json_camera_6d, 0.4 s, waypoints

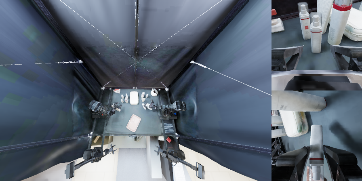R 136 249 1197, -65 6 76, 65 55 52, 28. L -251 210 1204, 45 -53 72, 87 46 -20, 53. Camera 1254, 2 -44 -90
{"right": {"position": [0.136, 0.249, 1.197], "rotation": [0.391, -0.832, 0.394, 0.654, 0.552, 0.517], "gripper": 0.028}, "left": {"position": [-0.251, 0.210, 1.204], "rotation": [0.220, -0.715, -0.664, 0.866, 0.456, -0.204], "gripper": 0.053}}

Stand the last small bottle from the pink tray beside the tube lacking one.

{"right": {"position": [0.175, 0.218, 1.220], "rotation": [0.654, -0.486, 0.579, 0.448, 0.866, 0.221], "gripper": 0.000}, "left": {"position": [-0.251, 0.210, 1.204], "rotation": [0.219, -0.715, -0.664, 0.866, 0.456, -0.205], "gripper": 0.054}}
